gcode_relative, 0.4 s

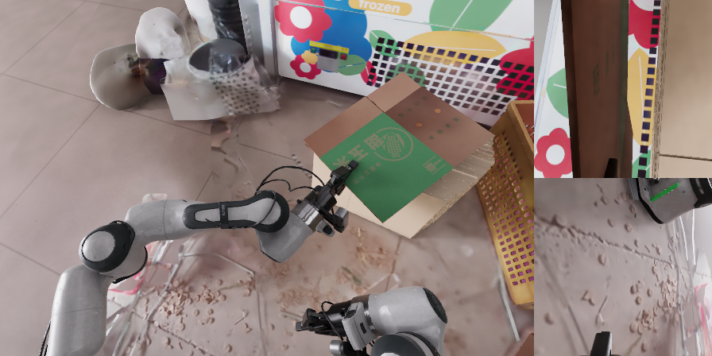R 197 -205 211, -13 78 -61, 24 62 75, 0. L 616 -353 353, 74 -66 13, 7 -12 -99, 6. Camera 154 -207 1097, 49 12 -87, 6 -99 -10

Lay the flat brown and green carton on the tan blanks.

T1 G91 G1 X-0.1 Y-0.4 Z-0.2 A0.0 B0.0 C0.0 S0.0
T2 G91 G1 X-0.1 Y-0.2 Z0.2 A-0.2 B0.0 C0.1 S19.9
